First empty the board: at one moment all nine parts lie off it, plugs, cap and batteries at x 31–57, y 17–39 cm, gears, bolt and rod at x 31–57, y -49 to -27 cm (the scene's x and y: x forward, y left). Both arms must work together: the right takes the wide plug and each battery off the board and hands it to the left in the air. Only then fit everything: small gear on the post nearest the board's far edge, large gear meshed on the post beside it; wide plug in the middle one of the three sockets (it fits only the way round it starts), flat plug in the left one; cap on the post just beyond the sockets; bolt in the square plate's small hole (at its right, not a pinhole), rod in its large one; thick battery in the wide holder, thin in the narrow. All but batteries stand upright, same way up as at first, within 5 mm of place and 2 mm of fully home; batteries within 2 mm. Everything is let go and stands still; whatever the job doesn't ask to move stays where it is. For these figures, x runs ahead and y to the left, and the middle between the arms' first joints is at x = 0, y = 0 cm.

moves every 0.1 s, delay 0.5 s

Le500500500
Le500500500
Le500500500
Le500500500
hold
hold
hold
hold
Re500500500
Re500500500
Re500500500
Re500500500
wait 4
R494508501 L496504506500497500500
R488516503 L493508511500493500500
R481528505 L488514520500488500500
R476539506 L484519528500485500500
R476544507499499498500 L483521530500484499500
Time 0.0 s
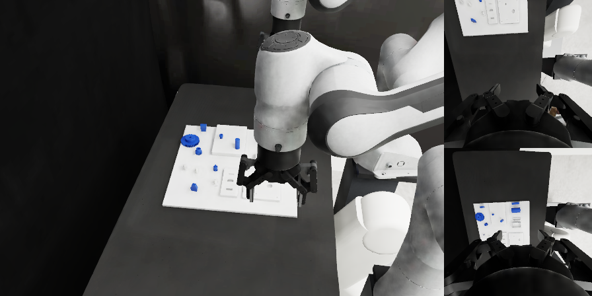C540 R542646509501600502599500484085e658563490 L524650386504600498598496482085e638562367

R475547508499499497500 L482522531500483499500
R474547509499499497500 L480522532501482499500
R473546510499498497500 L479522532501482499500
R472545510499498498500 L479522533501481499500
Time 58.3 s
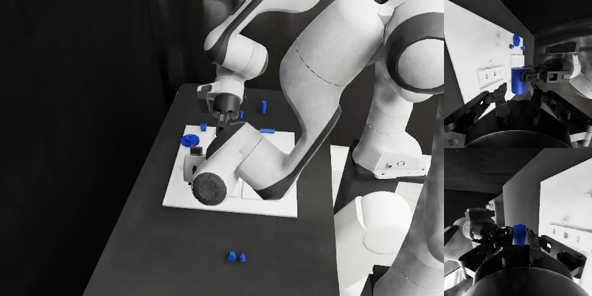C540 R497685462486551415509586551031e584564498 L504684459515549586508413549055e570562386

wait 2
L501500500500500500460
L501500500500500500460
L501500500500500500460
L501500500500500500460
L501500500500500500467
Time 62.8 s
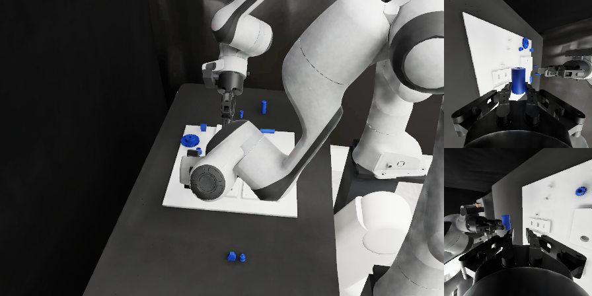C540 R503682486490566426510575566030e592560501 L500687451512562577511422561031e572561385

R530507528516501500500 L500505468482499501490
R532508531518500500500 L499506465480499502490
R529507527515500500500 L500505469483499501490
R530508528516500500500 L499505468482498502490
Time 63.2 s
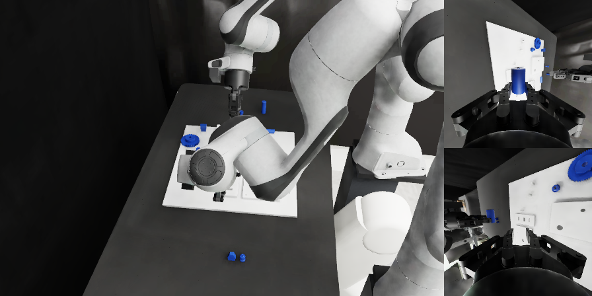C540 R508686496493579439511561578030e597558501 L499690442511575565513434574031e575560384

R532509531517500499500 L499506466480498502490
R529508527515500499500 L499505470482499502490
R530509528516500500500 L499505469482499502490
R531510531518500500500 L497506466480498503490
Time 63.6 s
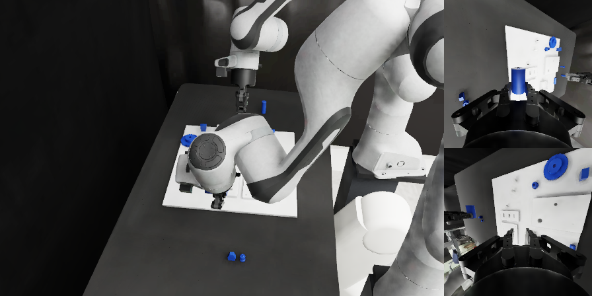C540 R514690505495589454511546588030e602557501 L498692433509586551514449585031e577559383

R528508526515500500500 L498505471483498503490
R530511526517500500500 L498508471481498503490
R530514527519500499500 L498511470479498504490
R530522528517500500500 L497516471480498504490
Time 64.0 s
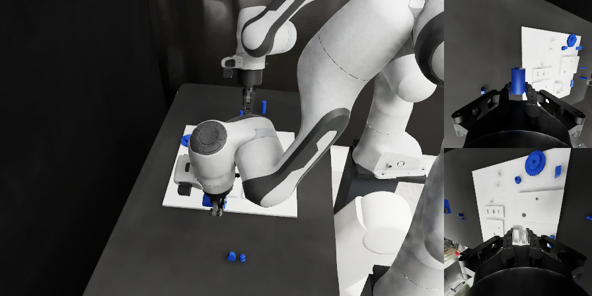C540 R520693515497595470511530595030e605556502 L497695425507593535515464592031e578559382

R529527525513500500500 L497520475483498504490
R525526520508500500500 L497520480487498503490
R520527515504500500500 L496526484491498502490
R515525510 L496529487495499501490
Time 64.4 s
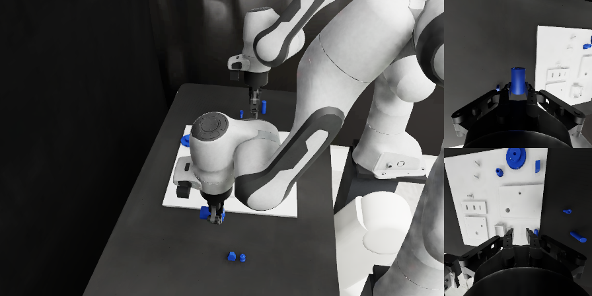C540 R526697525500599489510511599030e607556502 L495697416504598517516483597031e578559382

R512523507 L495530489497499501490
R511519505 L495527490497499501490
R509513503 L496524493
R508508502 L496519494
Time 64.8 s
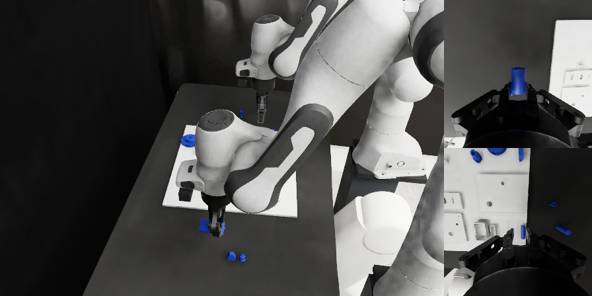C540 R533704532500600500510500600030e604556503 L495701410501600504515496599031e576559383

R507504501 L495516496
R506502500 L495514497
R506501500 L495514498
R506501500 L495514498
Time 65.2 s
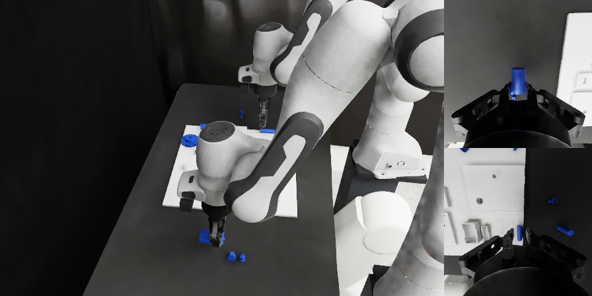C540 R534709534501600502510498599030e599558504 L495709408500600501515498599031e571562386

R506501499 L495514499
R505501498 L495511499
R503500497 L495508500
R501499497 L495506500
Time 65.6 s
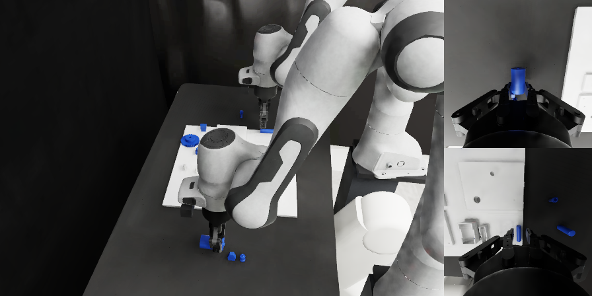C540 R534710535501600502510498599030e598558505 L495712407500600501514499599031e569563387

R500498498 L494505501
R499498499 L494504501
R499498500 L494504501
R500498500 L495504500
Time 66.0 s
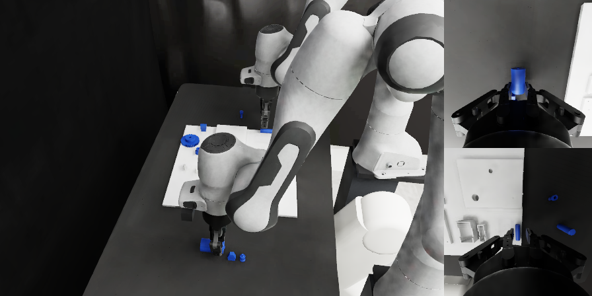C540 R536711535500600501510499600030e598558505 L495714407500600500514500599031e567564388

L496504500
L497503499
L499501500
hold
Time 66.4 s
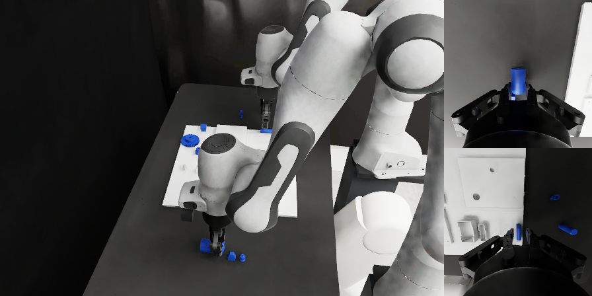C540 R536711534500600501510499600030e599558505 L495714407500600501514499599031e567564388

hold
hold
hold
hold
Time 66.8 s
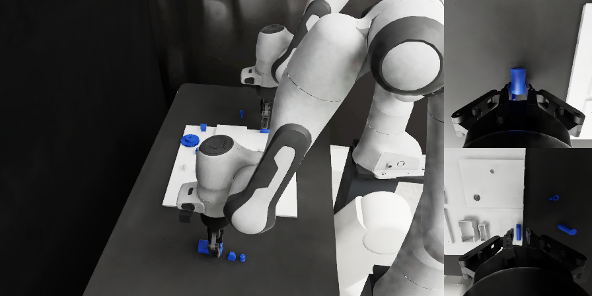C540 R536710534499600501510499600030e599558505 L494716407500600501514500599031e565565389

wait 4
R500505500 L501500500
R499509499 L501501500
R499514499 L501502500
R498518499 L501503500
R497522499 L501504500
R497524500 L501505500
R497519501 L501505499500500500522
R496514502 L501505499500500500522
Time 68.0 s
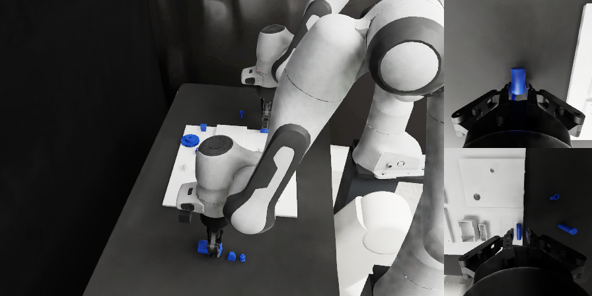C540 R536711534500600500510500599030e598558505 L494716407500600501514499599031e565565389

R495510503 L501505499500500500522
R494507504 L501505499500500500515
R494506504 L501505499500501499507
R494505503 L501505499
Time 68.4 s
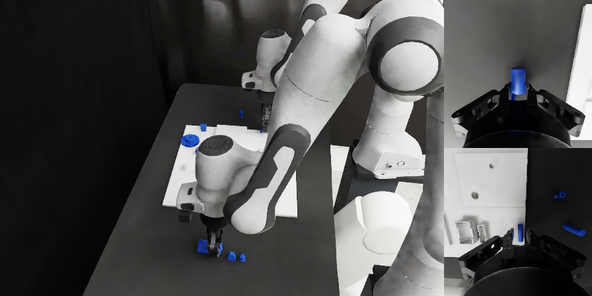C540 R537715533500600500510500599030e595559505 L494716407500600501514499599031e565565389

R495504502 L501504499
R497503501
R498502501
hold
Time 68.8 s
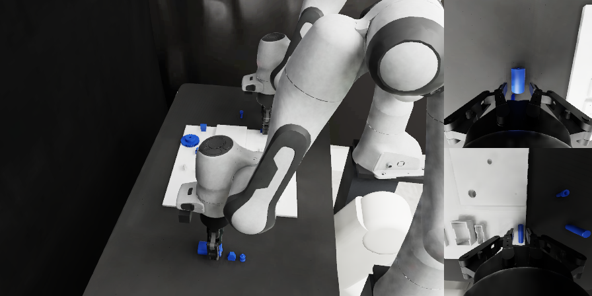C540 R537716533500600500510500600030e592560505 L494716407500600501514499599053e565565389

L498499501
L498499500
R501498499 L499491500
R501498499 L499484500
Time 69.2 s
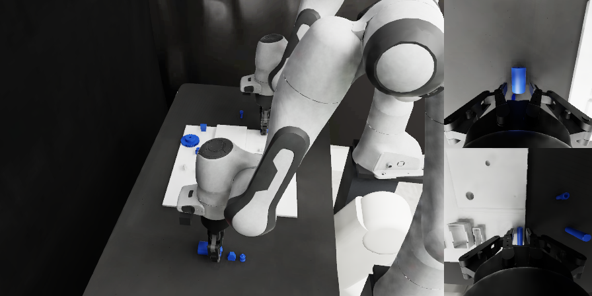C540 R535717534500600501510499600030e591561506 L494717407500600501514499599053e564566389

R501498499 L500476500
R501498499 L502468499
R501498499 L504463498
R501498499 L506462497
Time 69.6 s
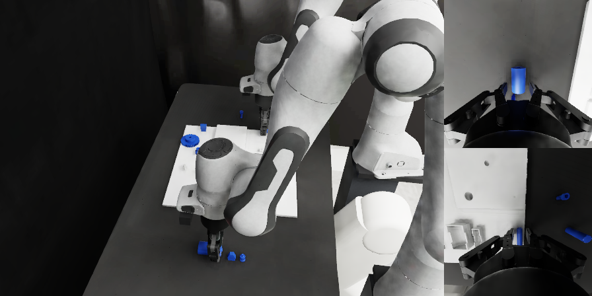C540 R535718534500600501510499600030e590561506 L494717407500600501514499599053e564566389

R501498499 L507465496
R501498499 L509470496
R501498499 L510477496
R501499499 L510482496497498499500
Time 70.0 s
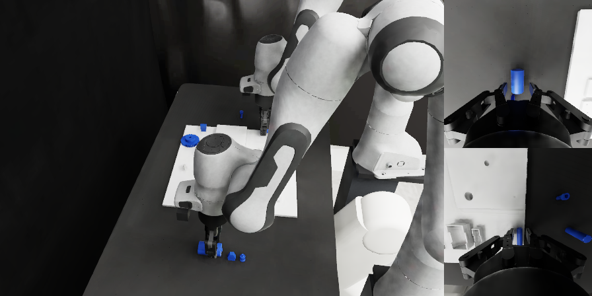C540 R535718534500600501510499600030e590561506 L492712408499600502514498599053e567564387

R502499499 L511484496497498499500
R502500499 L511485496497499499500
R502500499 L512484496498499498500
R502500499 L512484495498499498500
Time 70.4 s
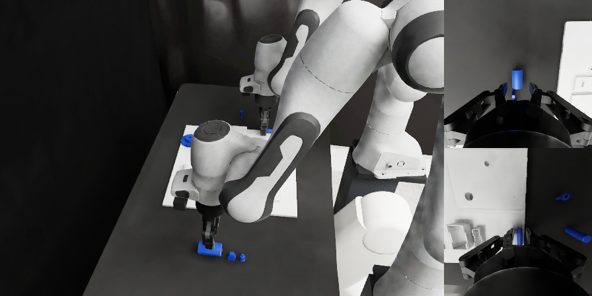C540 R535717534500600501510499600030e590561506 L491704408499600503516497599053e572561384

L511485495498499498500
L511487495498499499500
L511490495497499499500
L511492495497499499500
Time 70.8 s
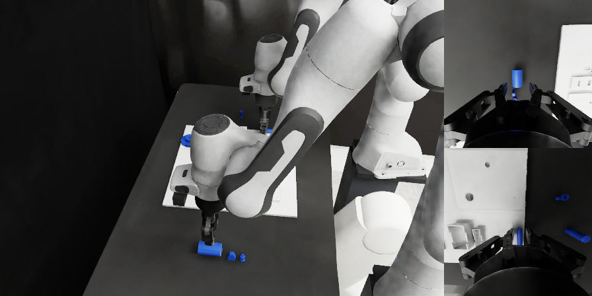C540 R535717534500600501510499600030e590561506 L491702408499600503515498599053e574560383

L512494495497499498500
L512494496498498498500
L511494496498498498500
L509494497
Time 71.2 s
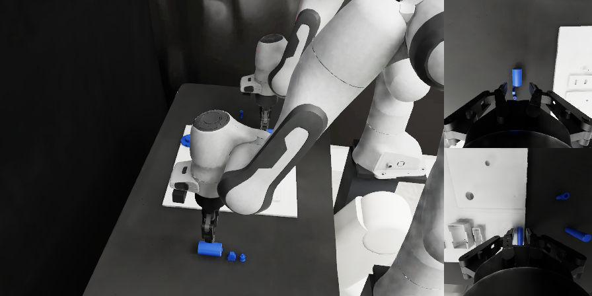C540 R535717534500600501510499600030e591561506 L491699408499600503515497599053e576559382

L507495498
L504497499
L502499499
hold
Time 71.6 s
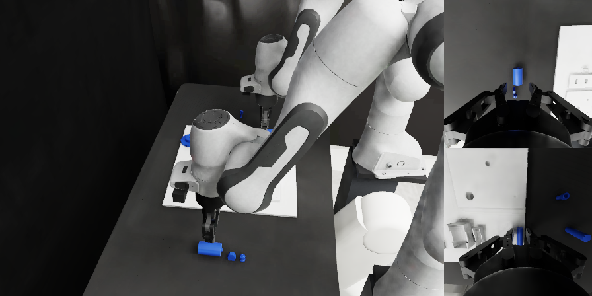C540 R535717534500600501510499600030e591561506 L492699407500600502515498599053e577559382

L499502500
L498502500
L498502500
L498502500
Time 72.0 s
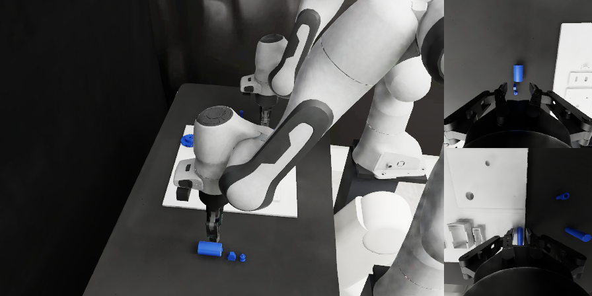C540 R535717534500600501510499600030e591561506 L494697407500600501514499599053e579558381

L498502500
L498502500
L498502500
L498502500
R500500500500501500469 L499499504503501500483
R500500500500501500469 L499495507507501499483
R500500500500501500472 L501489514514501498487
R500500500500501500481 L502482520520501498500
R500500500500501500487 L503475524524501497500
R500500500500501500487 L504470525527502497500
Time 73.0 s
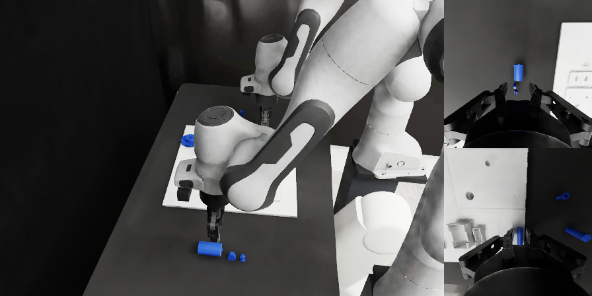C540 R535717534500600501510499600028e591561506 L494697407500600501514499599050e579558381

R500488500500500500487 L504467526528502498500
R500476500 L503466526528502498500
R498462497 L503469524526502499500
R497452494 L502472522524502499500
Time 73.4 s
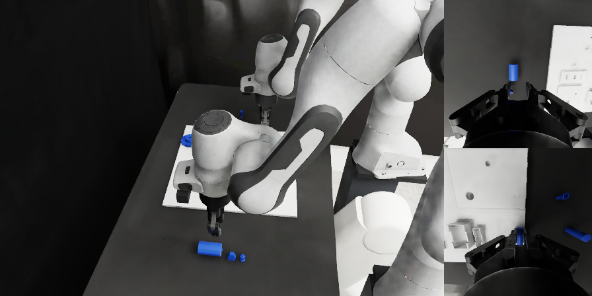C540 R535717534500600501510499600013e591561506 L495696411503599516512484598037e580558380

R496449491499500501490 L501475519522501499500
R492457479493500502490 L500475519522501499500
R488466469487500502490 L500475519522501499500
R486478467485500502490 L499476517520501500500
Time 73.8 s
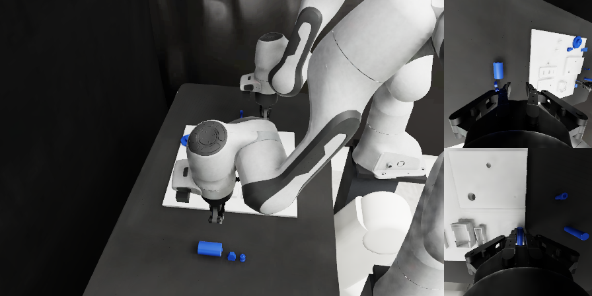C540 R535714534500600500510500599013e596559505 L497688418508591541512459590037e583557378

R481485464484499502490 L498477517520500500500
R477489463483499502490 L498478517520500500500
R475491463483499502490 L497480517520500501500
R473491462482499503490 L497483517520500501500
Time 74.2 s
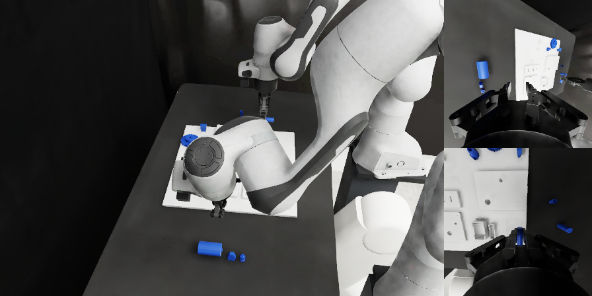C540 R533700529499600495512505599013e607556502 L499683424511581558510441580037e584556377

R471493462482499503490 L496486517520500500500
R471495463483499503490 L495489517520500500500
R470496463483498502490 L495497524516500500500
R470496463482498502490 L495503532512499501500
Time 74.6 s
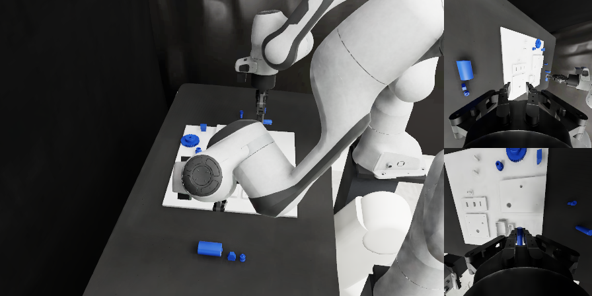C540 R528696517497598478513522597013e610555501 L500677429514569571509428568037e583557376

R470497464483499502490 L496506538508499502500
R469497464483499503490 L497509538506500502500
R468498462483499503490 L496511535504500502500
R469498462483499503490 L494513528502499503500
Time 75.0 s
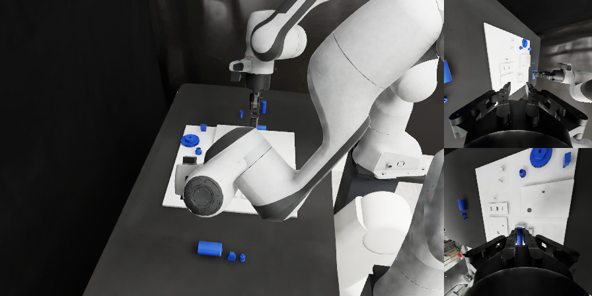C540 R521692502493591458513542590013e608555500 L502674435515554583507416554037e581557377

R468499462483499503490 L491511518501498503500
R468499462483500503490 L490508511501498503500
R468500463483500503490 L490505505501498504500
R470501465484500503490 L490503503501498504500
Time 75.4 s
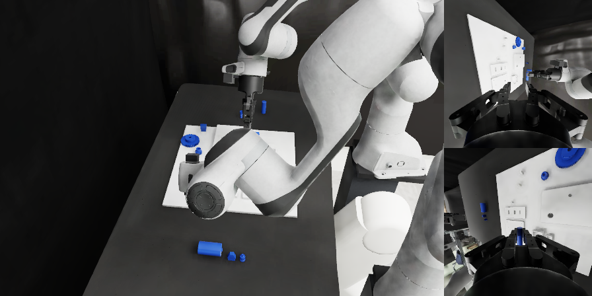C540 R515689490491581442512558580013e603556500 L504676445517550585506413549037e577558379

R472502469486500503490 L490502503501498504500
R475503475489500502490 L490501503501498503500
R477504480491499502490 L492502503500498503500
R480504484492499502490 L495502502
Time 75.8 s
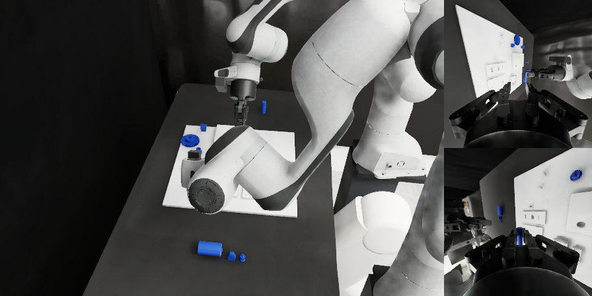C540 R509686478489570430512571569013e597558499 L504678448517550585506413549037e576559381

R482505487493500502490 L498502502
R484506490495500502490
R485507492496500502490
R486506493496500503490
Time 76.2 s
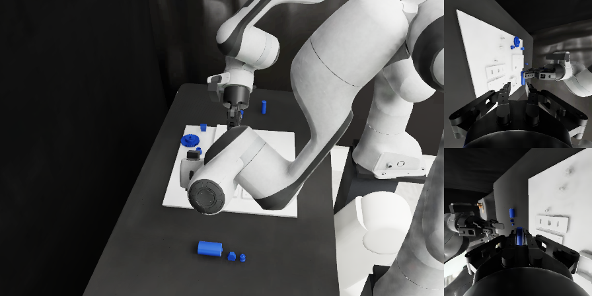C540 R503684468488559420511580558013e591560499 L502678449514550586508413549037e575559381

R486506493496500503490
R486506493496500502490
R488507496497500502490
R489508498
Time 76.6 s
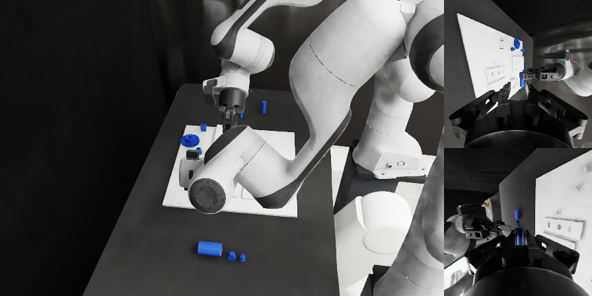C540 R501683465488555417511583554013e589561498 L502678449514550586508413549037e575560382

R490509500
R491509501
R491508502
R492508502
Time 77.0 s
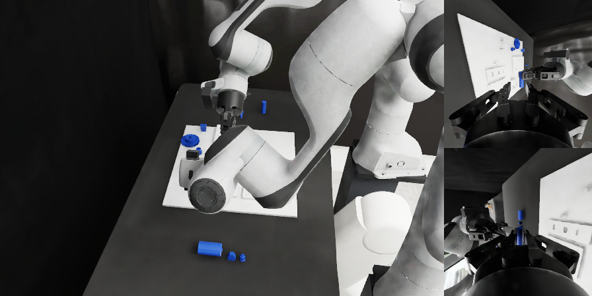C540 R499683462487552415510586551013e587562498 L502678449514550586508413549037e575560382

R493507502
R495506502
R497503502
R498501502
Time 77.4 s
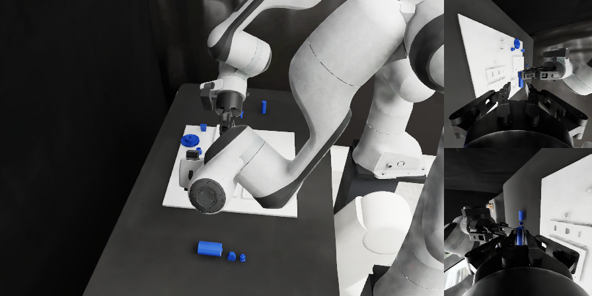C540 R499683462487551415509586550013e586562498 L502678449514550586508413549037e575560382

R500499501
R501498501
R501498501
R501498501
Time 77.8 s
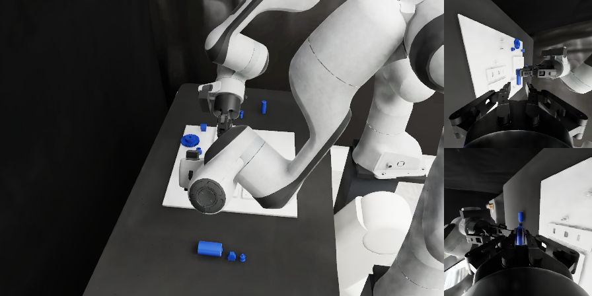C540 R497685462487551415508586550013e584563498 L502678449514550586508413549037e575560382

R501498501
R502498501
R502498500
R502498500
R502498500
R502498500 L500501502
R502498500 L500503504500500499500
R502499500 L500505507
R502500500 L499507509
R502500500 L499510512
R502501500 L499513514
R502501500 L498512512
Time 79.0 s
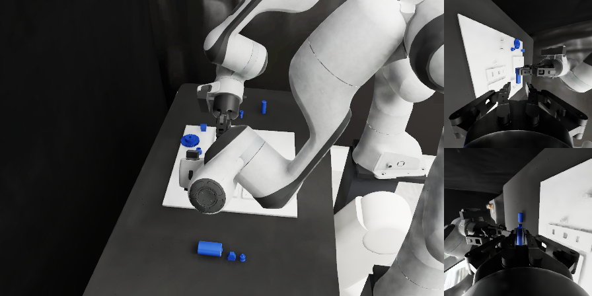C540 R497685462486551415508586550013e583564498 L502678449514550586508413549037e575560382

R502500500 L498512512
L497512512
L497512512
L498512512
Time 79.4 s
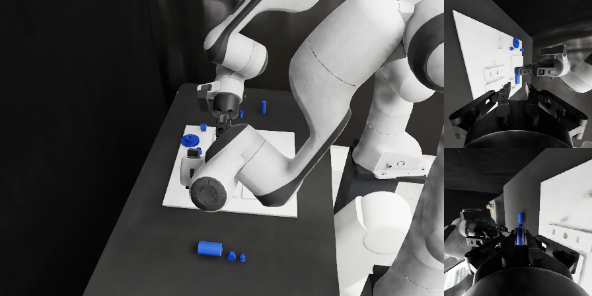C540 R497685462486551415508586550013e584564498 L503679452514549586507413549037e574560382

L498512512
L498512512
L497511511
L497510509
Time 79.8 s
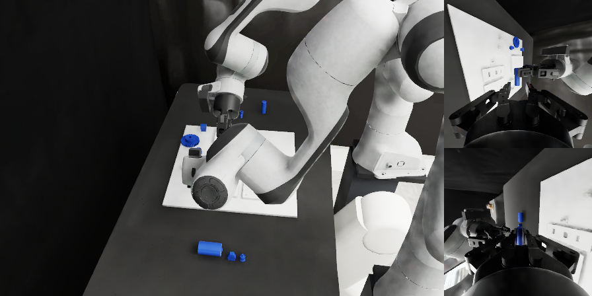C540 R497685462486551415508586550013e584564498 L503680454514549586507413549037e573560384

L496509506
L496508504
L496507504
L496507503
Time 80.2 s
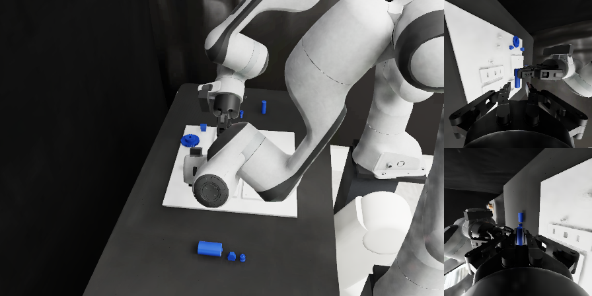C540 R497684462486551415508586550013e584563498 L504682457514549586507413549037e572561385

L497507503
L497506503
L498505502
L498503501
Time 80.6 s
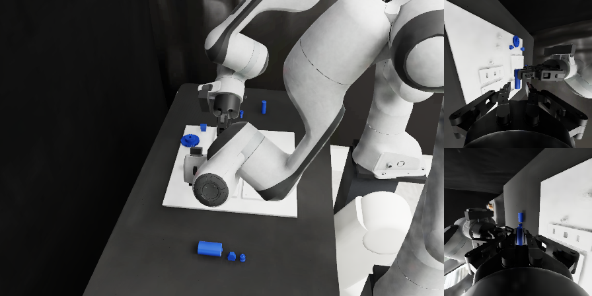C540 R497684462486551415508586550013e584563498 L503683458514549586507413549037e572562385

hold
hold
L500498499
L501498499
L501498500
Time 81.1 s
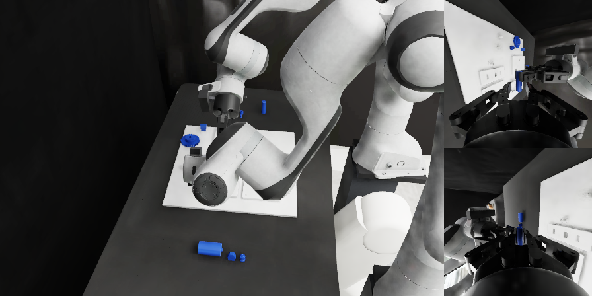C540 R497684462486551415508586550013e584563498 L503684459514550586507413549037e571562386

L502498500
L502498500
L502498500
L501498500
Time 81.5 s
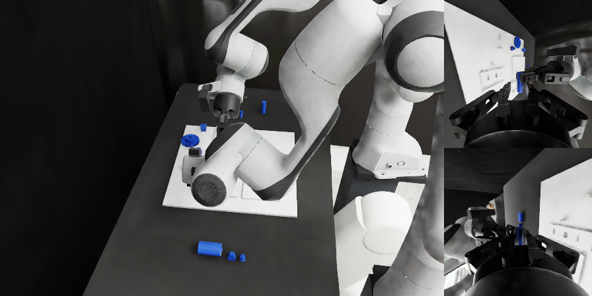C540 R497684462486551415508586550013e584563498 L502685459514550585508413549037e570562387

L502497500
L502497500
L503496500
L503495500
L503496500
L503497499
L503498499
L503498499
L503498499
L503498499
L504499499
L503499499
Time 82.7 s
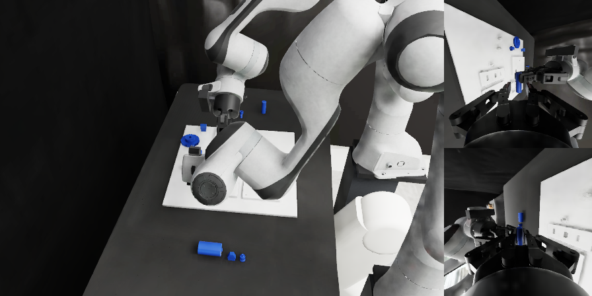C540 R497684462486551415508586550013e584563498 L502684459514550586508413549037e571562386

L502499499
hold
hold
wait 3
L500501500500501500463
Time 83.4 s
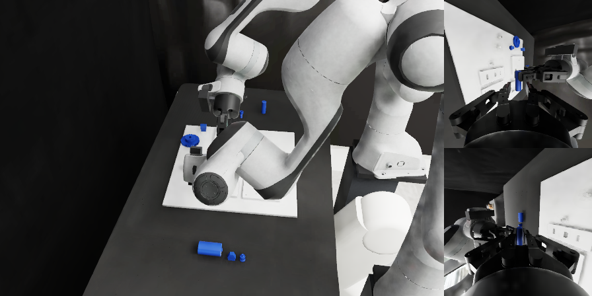C540 R497684462486551415508586550013e584563498 L503683459514550586508413549037e571562386

L500501500500501500463
L500501500500501500467
L500501500500501500476
L500500500501501500485
L500500501501501500487
